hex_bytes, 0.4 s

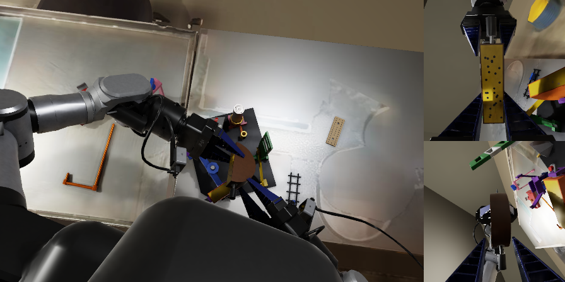R 77 705 75, -56 13 82, -33 87 -36, 43. L 60 729 141, 85 15 -50, -35 87 -35, 30. Camera 973, 0 97 25, 100 0 0

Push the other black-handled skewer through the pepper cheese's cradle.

72275177D82D7336A893F80565F77738F7DE8A6FF5
